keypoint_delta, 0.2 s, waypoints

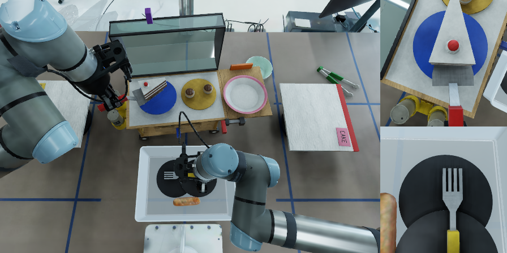R 28 778 102, -14 99 0, -1 0 100, 34. L -215 541 282, 9 99 5, 45 0 -89, 17. Camera 811, 0 94 35, 100 0 0

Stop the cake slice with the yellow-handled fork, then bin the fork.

R500494500500499496500499505 L500500500493500514507500486
